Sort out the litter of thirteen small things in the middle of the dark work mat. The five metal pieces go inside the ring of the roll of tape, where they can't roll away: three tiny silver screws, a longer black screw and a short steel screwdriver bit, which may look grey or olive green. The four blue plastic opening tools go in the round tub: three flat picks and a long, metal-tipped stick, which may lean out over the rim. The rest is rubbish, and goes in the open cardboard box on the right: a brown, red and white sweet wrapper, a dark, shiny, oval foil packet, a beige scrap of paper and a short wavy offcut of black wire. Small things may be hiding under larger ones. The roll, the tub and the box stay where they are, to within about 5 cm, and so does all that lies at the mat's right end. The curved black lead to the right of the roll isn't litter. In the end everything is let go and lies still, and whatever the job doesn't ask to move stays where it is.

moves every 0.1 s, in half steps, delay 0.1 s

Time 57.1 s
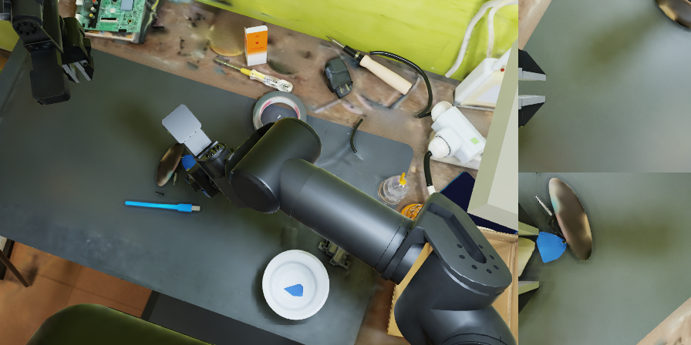C575 R471719311468588534572500569044e548637247 L418697348500600500402500479015e380612289

R502502499500500500492
R502502499500500500492
R501502497500500500495
R501502497500500500495
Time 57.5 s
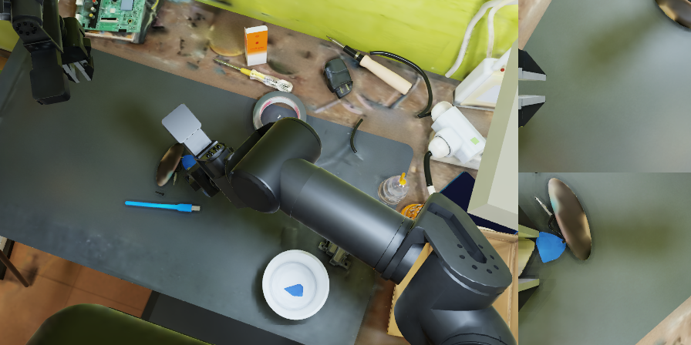C575 R471719311467588534572500569041e549637247 L418697348500600500402500479015e380612289

R501490497500500500506
R502478499
R499440503
R495406510
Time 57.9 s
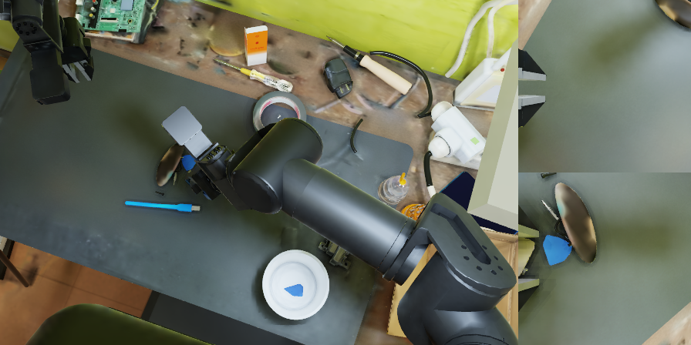C575 R472717309468589532572501569041e550637247 L418697348500600500402500479015e380612289

R495430515
R497470514
R500494506
R498492505
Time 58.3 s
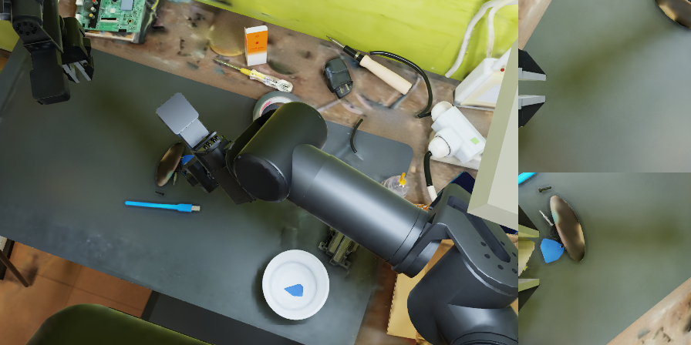C575 R471708310468589533572501569041e552634249 L418697348500600500402500479015e380612289

R498492505
R498494505
R499496503
R499496503
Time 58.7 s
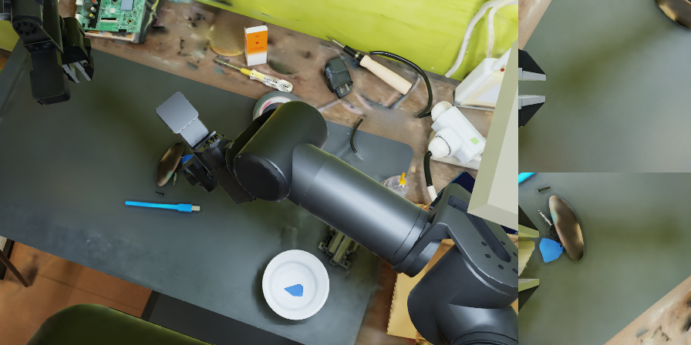C575 R471707310468589533572500569041e552634249 L418697348500600500402500479015e380612289

hold
hold
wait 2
R527476486497502499500
R556454472492506497500
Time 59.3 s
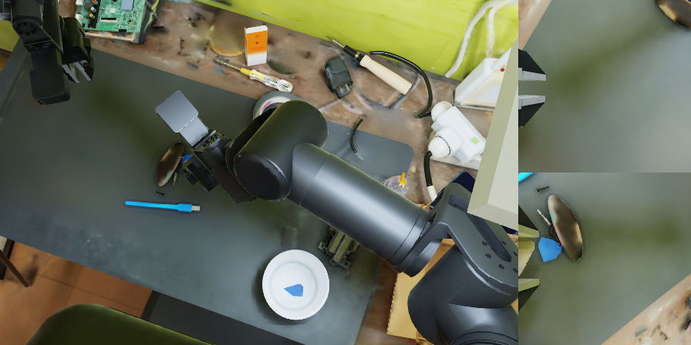C575 R472706309468589533572501569041e553634248 L418697348500600500402500479015e380612289

R580436470492510495500
R583428466492510497500
R585428466490508497500
R587430465490508497500
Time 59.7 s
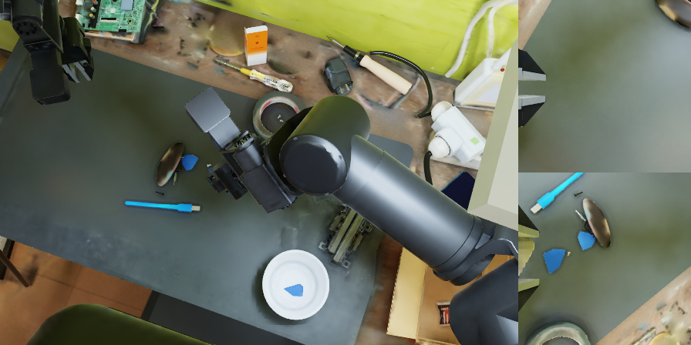C575 R487694302472592528576503564041e564631245 L418697348500600500402500479015e380612289

R577444471494508496500
R567462474496508495500
R558470474494506496500e551460483
R563476474494506496500e552456480
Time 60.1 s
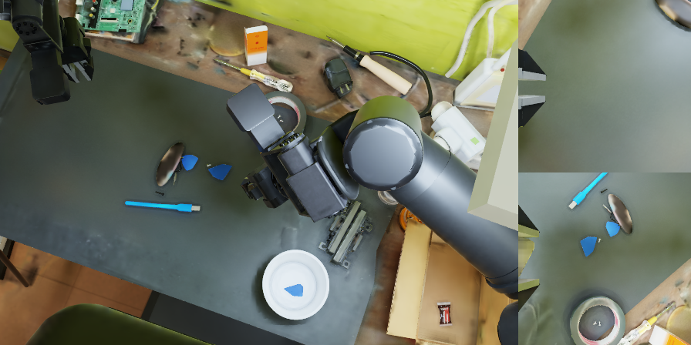C575 R502683294475594524580506559041e577626239 L418697348500600500402500479015e380612289

R569480474493508494500
R568486470493508494500
R566490471494508496500
R566494466492506497500
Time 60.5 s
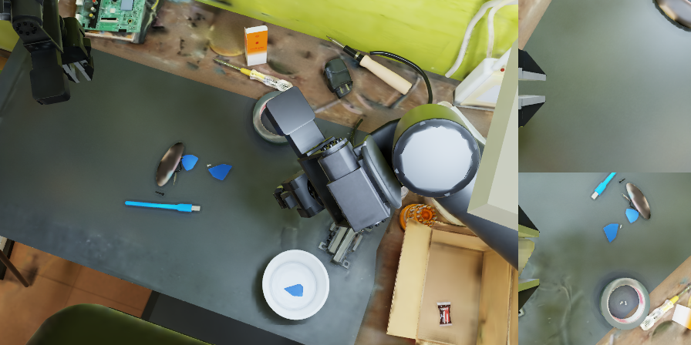C575 R515679288480596521584506555041e586619234 L418697348500600500402500479015e380612289

R567496468493506494500e540468465
R566496471493508494500e538466464
R569498467492508495500
R566500466492508497500
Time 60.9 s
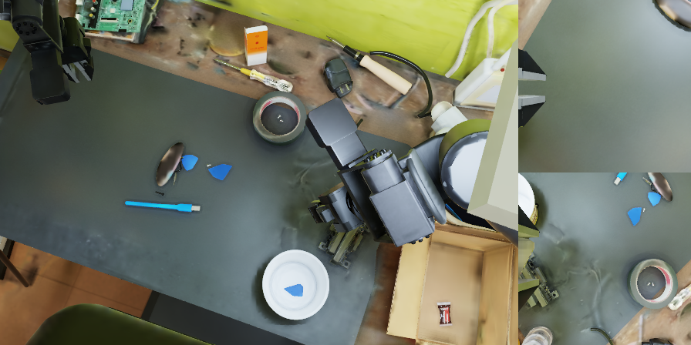C575 R527678283484597517586506551041e592614227 L418697348500600500402500479015e380612289

R564500467494508496500
R566500466494508496500
R564500465492508495500
R564500465492508495500e524466463
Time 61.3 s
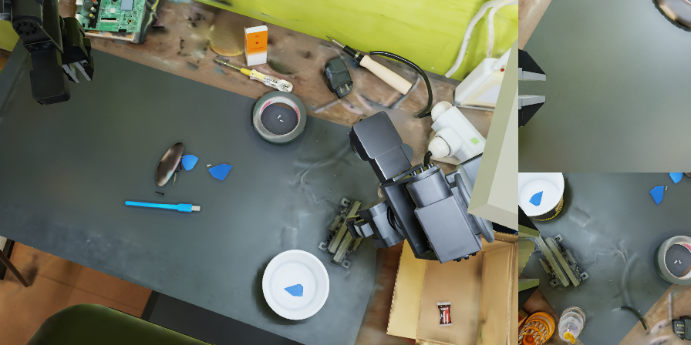C575 R540678276487598513589505545041e598610219 L418697348500600500402500479015e380612289

R566500466492508495500e524464461
R569498467493508494500
R566498466494508496500
R566498466494508496500
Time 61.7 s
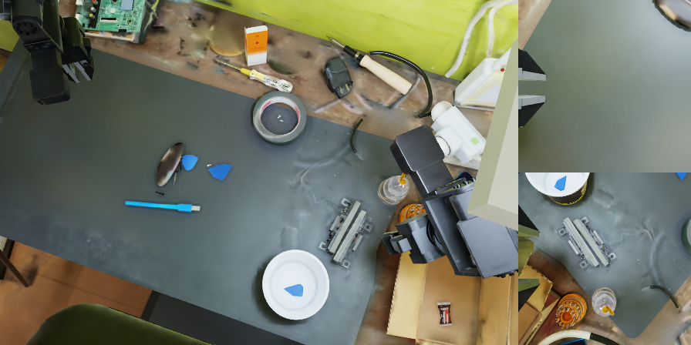C575 R553677270491599509591504540041e602605211 L418697348500600500402500479015e380612289

R565500469493508494500
R564504467492508495500
R566504466492508495500e510474464
R566504466493508494500e510472464
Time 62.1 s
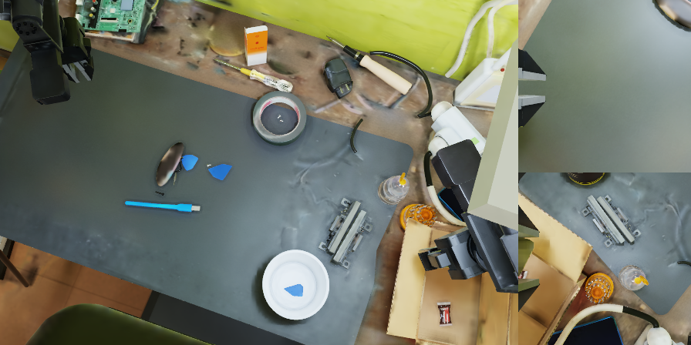C575 R568678263495600504594503535041e604602203 L418697348500600500402500479015e380612289

R563520470495508493500
R555538471494508496500
R541540472493506498500
R529550480496504500500
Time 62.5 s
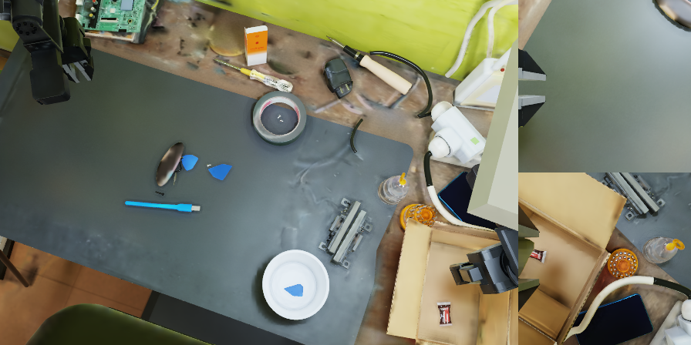C575 R578682258499600502595500531041e605600198 L418697348500600500402500479015e380612289

R518564487
R511570485496504500500
R505574485e497512508
R498576490e496514512
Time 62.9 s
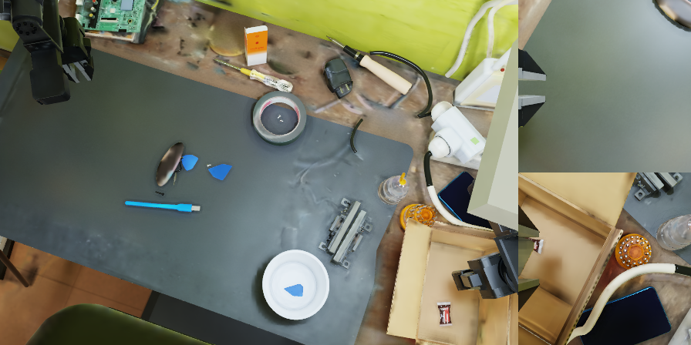C575 R582694257500600501596500528041e605603197 L418697348500600500402500479015e380612289

R501572491
R499574492
R498578488
R496576489
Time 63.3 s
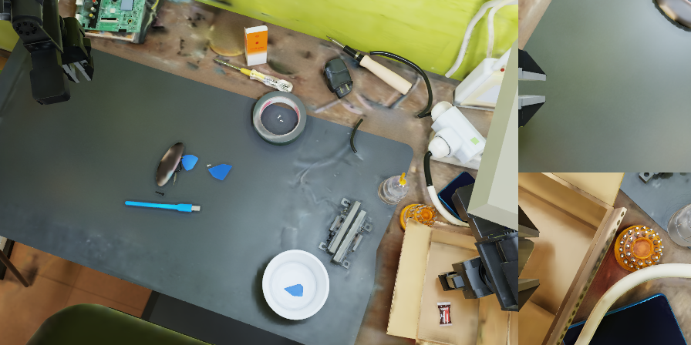C575 R582708257500600501596499528041e604607199 L418697348500600500402500479015e380612289

R498546490498500501514
R498516490498500501512
R502454493498500501509
R500404494
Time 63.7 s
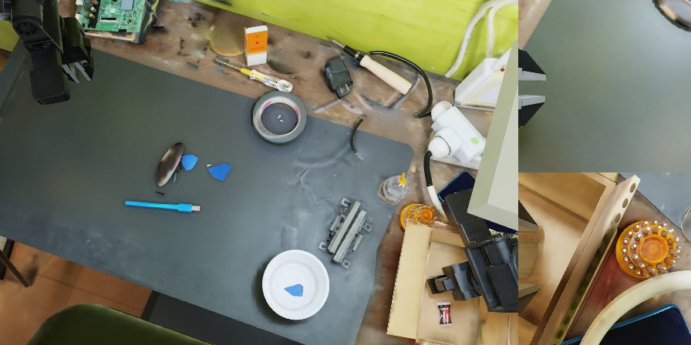C575 R582714255500600499596501528051e603609200 L418697348500600500402500479015e380612289

R505376509504500499518
R505376509504500499518
R507378508504500499512
R507378508
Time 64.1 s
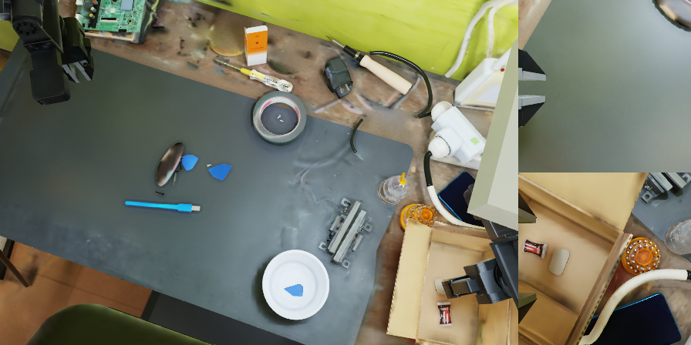C575 R581691255499600499596501528068e605601196 L418697348500600500402500479015e380612289

R507426506
R507476506
hold
hold
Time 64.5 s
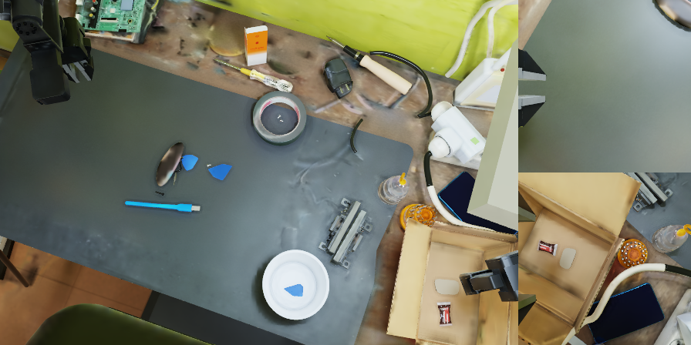C575 R582679256500600500596500528069e606596195 L418697348500600500402500479015e381612289

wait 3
L516506498500506500500e506502504
L562520487501524497500e523508515
L622534471502548495500e547514529
L669542449503568492500e571516540
L692542425503584492500e588512546
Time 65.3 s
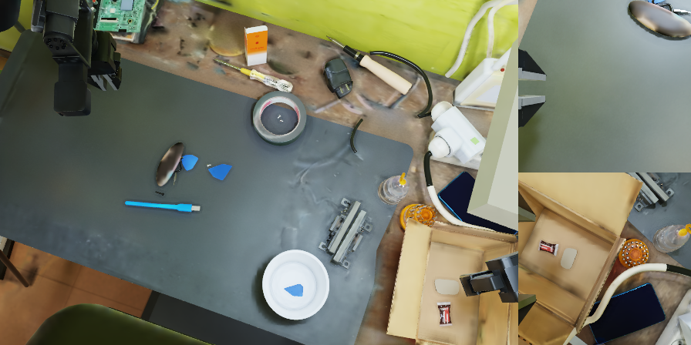C575 R582679256500600500596500528069e606596195 L434703344503600501400503503015e387614293

L690538402504596494500e601502547
L670532389504600499500e609492544
L632524386503598503500e609484538
L593520396503592507500e601478528
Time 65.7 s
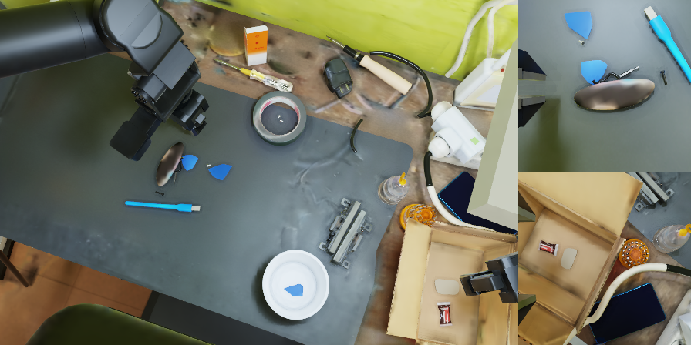C575 R582679256500600500596500528069e606596195 L470711324507600500424505565015e407614301

L556516417504580509500e589476520
L527510441502560512500e567478513
L508504469504536509500e541484506
L503500490501514504500e516492503
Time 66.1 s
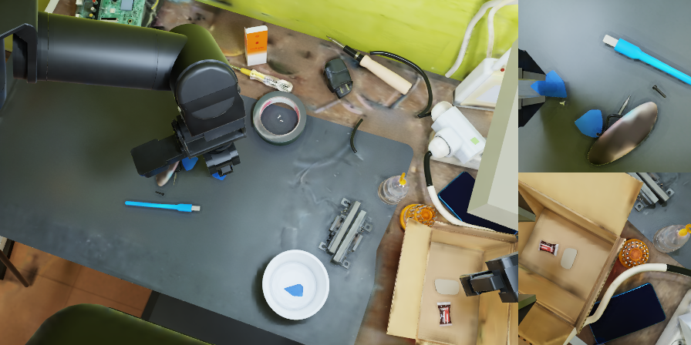C575 R582679256500600500596500528069e606596195 L481714309501600499464501593015e423611305

hold
hold
hold
hold
L500504500500500500526
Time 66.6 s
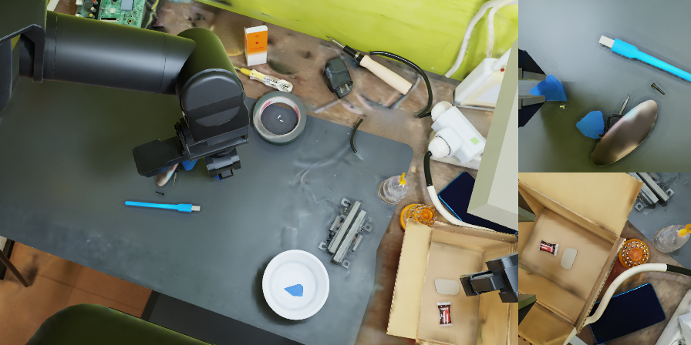C575 R582679256500600500596500528069e606596195 L481714308500600500467500595015e425610306

L500510500500500500526
L499512498500500500518
L498514494500500500505
L499522496
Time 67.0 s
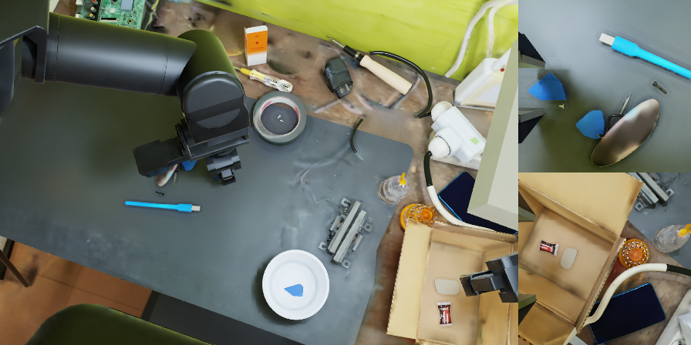C575 R582679256500600500596500528069e606596195 L481715308500600500468500595040e425611305

L499528496
L499524496
L499518496
L499514498
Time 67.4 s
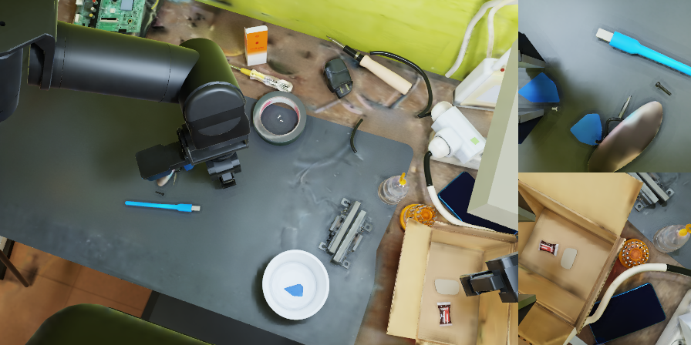C575 R582679256500600500596500528069e606596195 L481719308500600500468500595041e426613305

L499508498500500500495
L499504498500500500495
L499502498500500500492
L499502498500500500492
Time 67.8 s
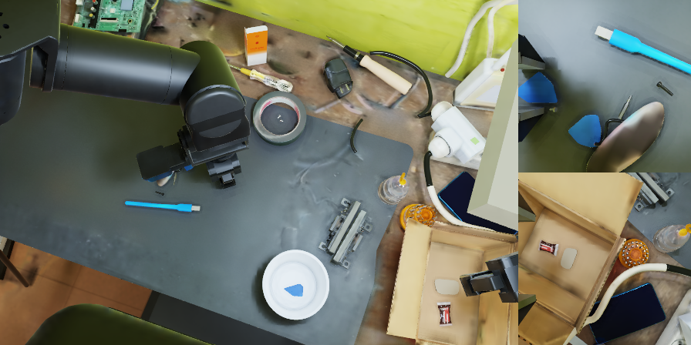C575 R582679256500600500596500528069e606596195 L481720308500600500468500595037e426614305

L499502498500500500492
L499502498500500500492
L499502498500500500492
L499502498500500500492
